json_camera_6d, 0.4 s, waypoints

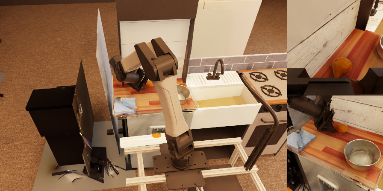R -20 -48 1104, 51 1 86, 71 56 -43, 52. Camera 711, 0 -75 -66
{"arm": {"position": [-0.020, -0.048, 1.104], "rotation": [0.483, -0.831, -0.277, 0.709, 0.557, -0.433], "gripper": 0.052}}

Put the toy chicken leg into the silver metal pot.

{"arm": {"position": [-0.018, -0.046, 1.104], "rotation": [0.483, -0.831, -0.277, 0.709, 0.557, -0.433], "gripper": 0.024}}
